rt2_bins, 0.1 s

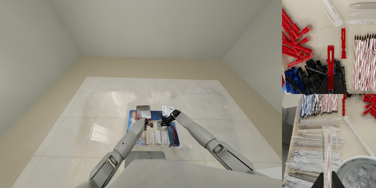R 408 -169 139, -33 64 -69, 93 7 -37, 9. L 405 33 78, 2 0 -100, -100 4 -2, 6. Base. Camera 158 59 1029, 60 0 -80, 0 -100 0

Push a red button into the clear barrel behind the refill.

0 128 128 128 128 128 128 255 129 128 140 134 117 122 255 128 128 128
